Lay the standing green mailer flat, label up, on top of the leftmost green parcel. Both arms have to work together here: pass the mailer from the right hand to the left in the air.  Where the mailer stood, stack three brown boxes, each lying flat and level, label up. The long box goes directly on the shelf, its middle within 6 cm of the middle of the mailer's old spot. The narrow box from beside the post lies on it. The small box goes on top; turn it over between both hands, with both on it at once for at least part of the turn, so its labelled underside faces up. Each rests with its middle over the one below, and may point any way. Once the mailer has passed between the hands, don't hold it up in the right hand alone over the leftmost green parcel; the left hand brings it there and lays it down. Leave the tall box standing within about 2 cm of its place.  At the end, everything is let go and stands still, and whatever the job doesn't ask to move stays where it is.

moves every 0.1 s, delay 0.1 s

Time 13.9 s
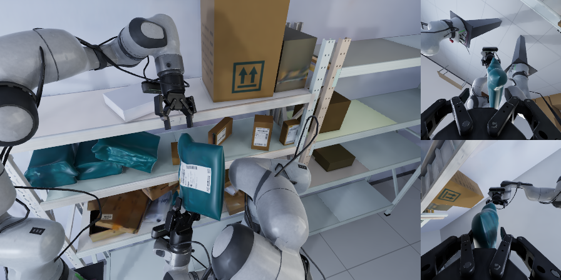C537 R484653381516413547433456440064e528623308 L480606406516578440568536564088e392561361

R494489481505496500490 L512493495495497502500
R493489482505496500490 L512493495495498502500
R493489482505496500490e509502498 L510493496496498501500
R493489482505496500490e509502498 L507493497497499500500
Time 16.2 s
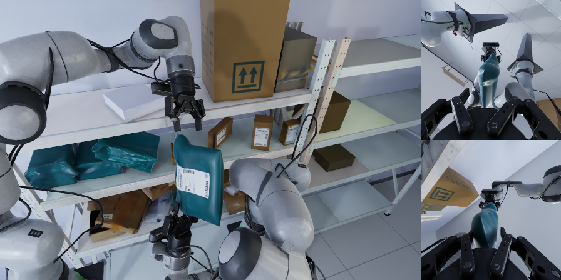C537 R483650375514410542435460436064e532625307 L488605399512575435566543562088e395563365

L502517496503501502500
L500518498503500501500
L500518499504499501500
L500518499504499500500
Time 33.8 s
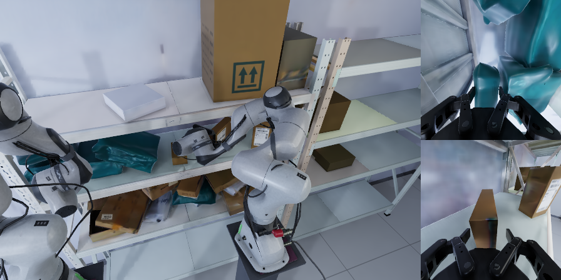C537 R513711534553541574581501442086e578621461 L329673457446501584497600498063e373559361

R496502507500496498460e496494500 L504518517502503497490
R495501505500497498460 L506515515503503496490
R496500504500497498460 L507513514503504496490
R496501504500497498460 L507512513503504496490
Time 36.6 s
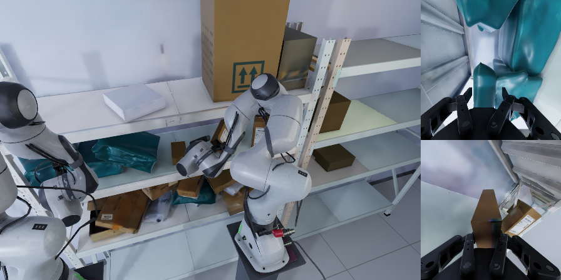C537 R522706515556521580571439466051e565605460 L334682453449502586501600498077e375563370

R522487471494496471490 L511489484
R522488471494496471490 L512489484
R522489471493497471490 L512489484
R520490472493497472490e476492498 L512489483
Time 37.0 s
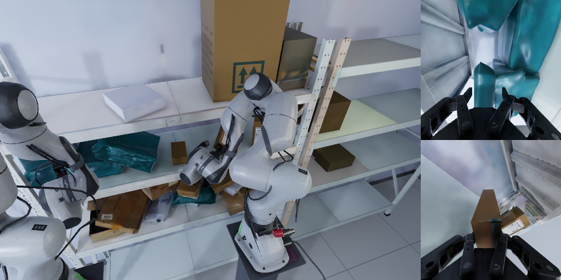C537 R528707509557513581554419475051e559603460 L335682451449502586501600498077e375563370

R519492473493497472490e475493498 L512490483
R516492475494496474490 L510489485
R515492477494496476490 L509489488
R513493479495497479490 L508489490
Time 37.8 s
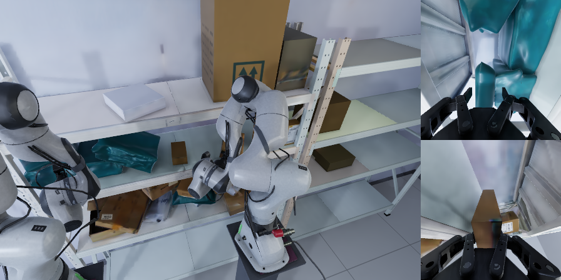C537 R536710501555504584520402491051e550604461 L337682448449502586501600498077e377563369

R506497485497499489490 L504493494
R506498485497499490490 L498495496
R506500485497499490490 L495498498
R505501485497499491490 L496499500
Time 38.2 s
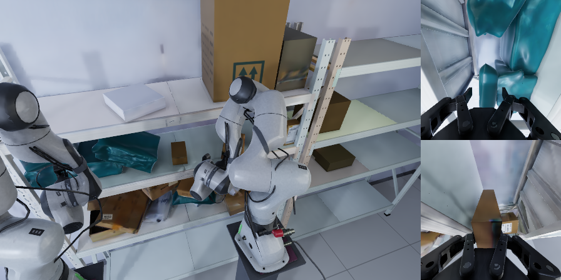C537 R537711501554502584512401495051e548604461 L339680446449500586500600500077e379562367

R504503485497498491490 L499501502
R503505485497498491490 L501502502
R503506485496498491490 L502503502
R501504486497498494490 L501503502
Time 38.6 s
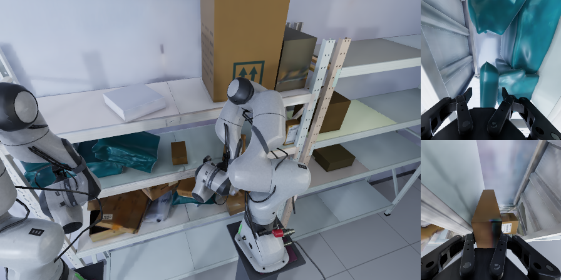C537 R539713500554501584505400498051e546605461 L338679446449500586500600500077e378561366

R500502487499499496490 L500503502
R499500489499499497490 L500503502
R498499489e498506502 L500503502
R498499489 L500503502
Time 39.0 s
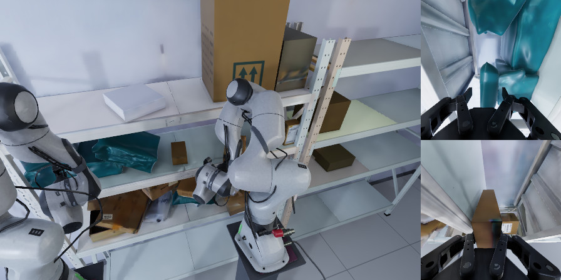C537 R539714499553501585502400500051e546606461 L339679446449500586500600500077e378561366

R498499489 L500503502
R499498490 L500502502
R500498491 L500503502
R501498493 L500502502
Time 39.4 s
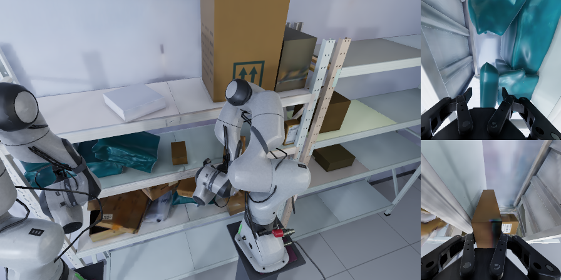C537 R539714498552501585500400501051e545607462 L339679446449500586500600500077e378561366

R500498496 L500502501
R500498499 L500502501
R499498500
hold
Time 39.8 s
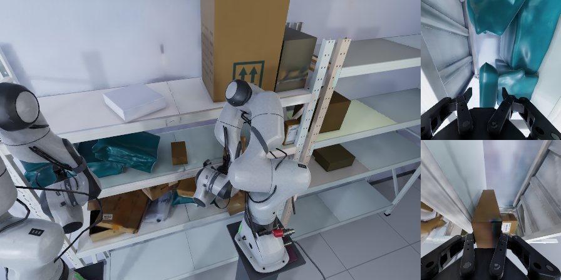C537 R539714497552500585499400501051e545607462 L338680446449500586500600500077e378562367

hold
R503499500
R503500500
R503500501
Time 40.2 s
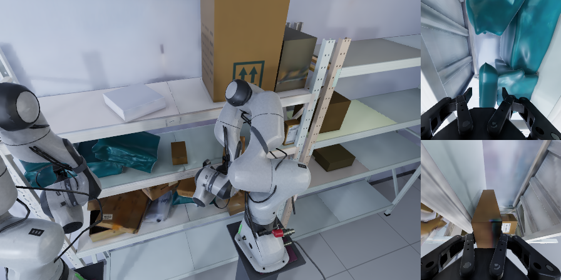C537 R538714497552500585500400500051e545607462 L339680447449500586500600500077e378562367

R502499501
hold
hold
hold
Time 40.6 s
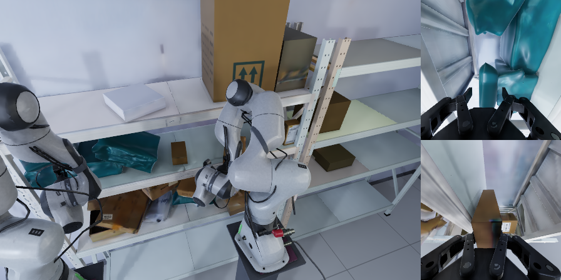C537 R539714497553500585500400501051e546607462 L339680447449500586500600500077e378562367

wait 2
R500506500
R500512500
R500517500
R500522500500499500490
R500521500
R498517501
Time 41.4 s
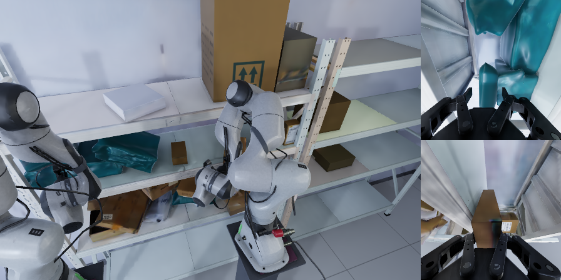C537 R540715496554501584500400501051e546608462 L339680447449500586500600500077e378562367

R497513501502498501517
R496510502502497501517
R496510501502497501517
R496510501501497501511
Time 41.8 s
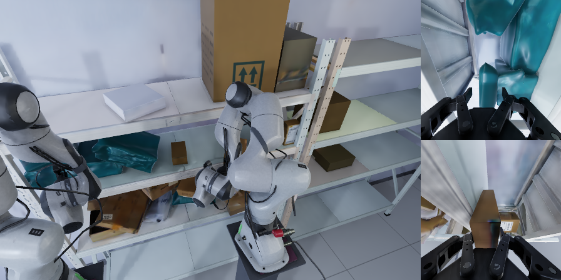C537 R540717497554500584499400501062e545610463 L339680447449500586500600500077e378562367

R497510499
R498508499
R499506499
R500504500
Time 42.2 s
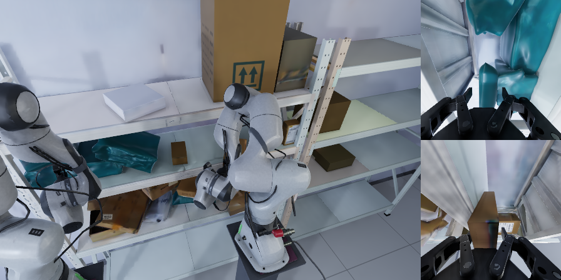C537 R539718497552500586500400500068e544612463 L339680447449500586500600499077e378562367

R501502500
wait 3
R494500487
R486500475
R479500463
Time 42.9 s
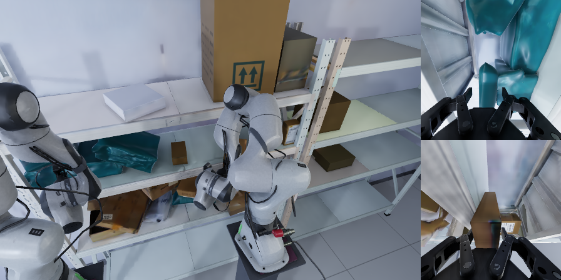C537 R538719496552500586500400500068e543613464 L338680447449500586500600499077e378562367

R474499454
R488498456499504505520e485512501
R504496463499508510520e501501500
R526493473499513514516
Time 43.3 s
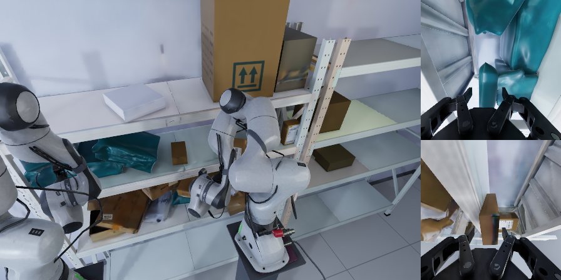C537 R532720486552502585503400500077e540618465 L338680447449500586500600499077e378562367

R541489482499517517507
R552489488499519519500
R557489492498519519500
R558488494499518519500e557446481
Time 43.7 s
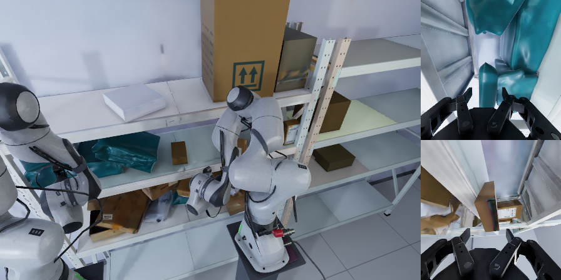C537 R541720480562510578518402498088e548616465 L338680447449500586500600499077e378562367

R556487495499516518500e551440474
R554485497500515517500
R552483498501514516500
R551483502502513515500
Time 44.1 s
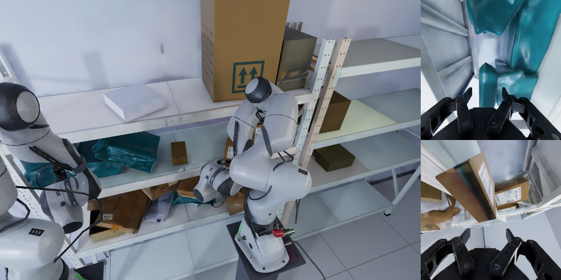C537 R557720480572521566535407492088e565606460 L338680447449500586500600499077e378562367

R551484504503513515500e532439456
R549485509505511515500e526441453
R547484513506510515500
R544483517507509514500
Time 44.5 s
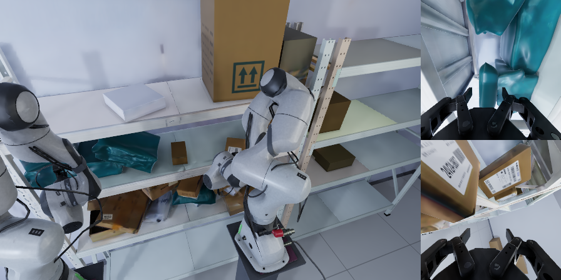C537 R572719482578530555546413483088e576593450 L338680447449500586500600500077e378562367

R544484518507508514500
R542485520508507514500
R541486522508507515500e504459455
R539485525508506515500e499462457
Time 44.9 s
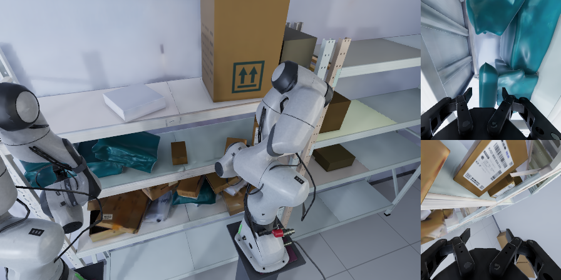C537 R586717487578537550556422471088e583583439 L338680447449500586500600499077e378562367

R538484528509506515500
R538483530509505514500
R539484529509504515500
R539485529509503515500
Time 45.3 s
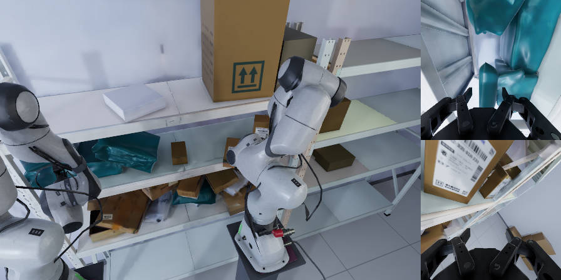C537 R597714496576545548564435459088e585576428 L338680446449500586500600499077e378562367

R538485529509503515500
R536484529509502515500
R533483530509502516500
R530482530510501516500e499489481
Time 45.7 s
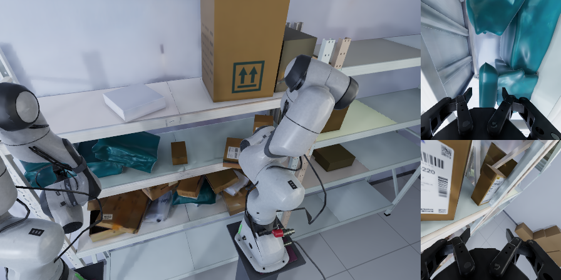C537 R609711505570551550571450451088e588573421 L338680446449500586500600499077e378562367

R529481530510500515500e499492484
R523482527509500513500
R517482525508499512500
R511483523507499511500
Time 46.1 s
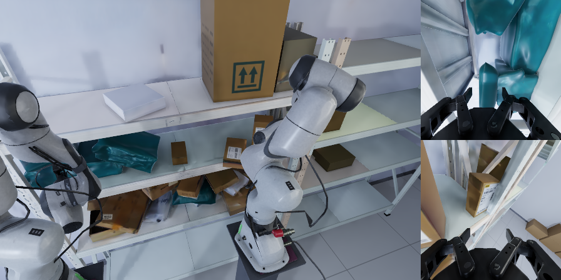C537 R618707514563555554577466445088e590572417 L338680446449500586500600499077e378562367

R509484522507499511500
R508485522507499510500
R508486523507499510500
R505486524507498510500
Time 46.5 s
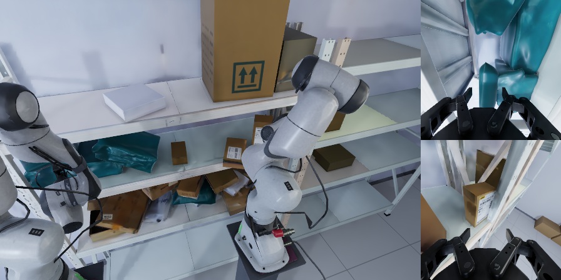C537 R622703520558557558579477443088e591572415 L338680446449500586500600499077e378562367

R501487525507496510500
R498490522506496508500
R497492518505497507500
R496494515504497506500
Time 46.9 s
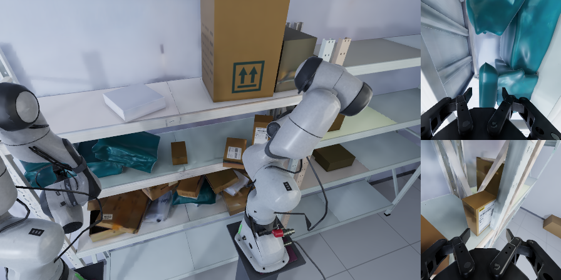C537 R624700526553557563581487443088e593573414 L338680446449500586500600499077e378562367

R495494513503497505500
R496493512503497505500
R496493512503497505500
R496492512503497505500
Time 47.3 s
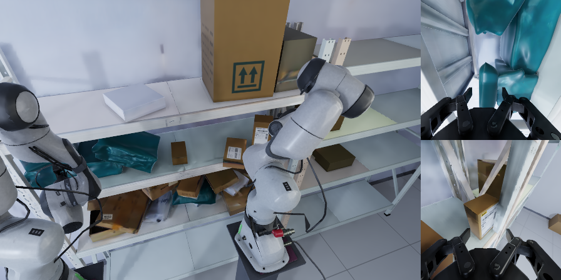C537 R624699529550556565583491444088e595574414 L338680446449500586500600499077e378562367

R497492512503497504500
R497492512503497504500
R497493511503497504500
R496493511503497505500e514507492
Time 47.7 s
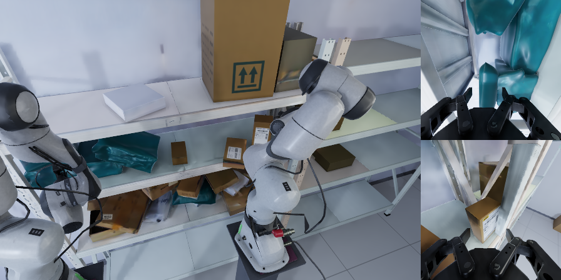C537 R624698532548556568583495445088e597575414 L338680446449500586500600499077e378562367

R496492511503497505500e515508492
R497494509502498504500
R498495506501498503500
R497496504
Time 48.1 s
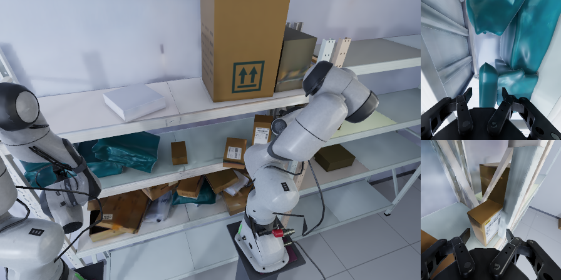C537 R624697534546556569584499445088e599577413 L338680446449500586500600499077e378562367

R497496503
R497495503
R497495502
R498495502
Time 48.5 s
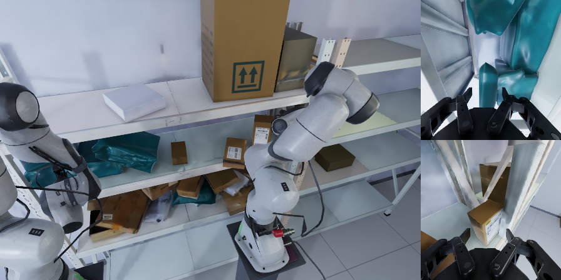C537 R623697535545556570584501446088e600577412 L338680446449500586500600499077e378562367

R499497501
hold
hold
hold
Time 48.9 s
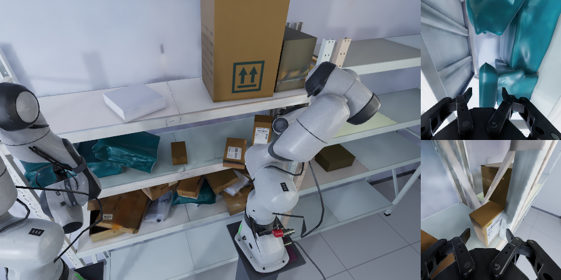C537 R623696535544556570585501447088e601577412 L338680446449500586500600499077e378562367

hold
R502500507501501499500
R504499515
R504499518502502498500
R503500518502502498500
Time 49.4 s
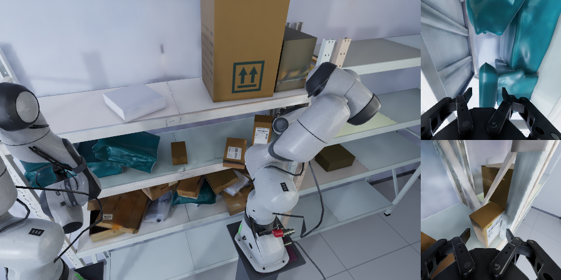C537 R623695537543556571585500447088e601578412 L338680446449500586500600499077e378562367

R502502516502503499500
R502503513501503499500
R504504512501504498500
R505504511501505498500
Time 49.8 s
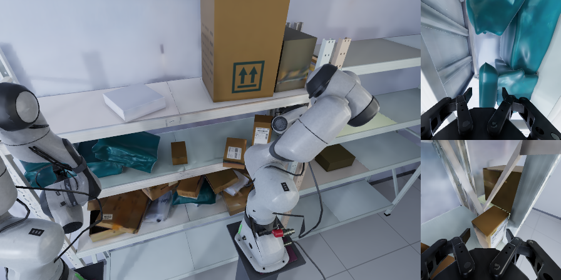C537 R623695541544554572585501448088e603580414 L338680446449500586500600499077e378562367

R507504510502507497500e503508510
R508504509503509497500e502508511
R508504508503510496500
R507504508504511496500
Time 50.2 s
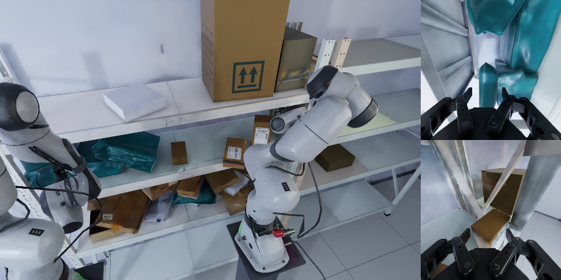C537 R625695544548551572583501444088e604582415 L338680446449500586500600499077e378562367

R506503508504510497500
R506502507503510497500
R505502504502508498500
R504502502502507499500
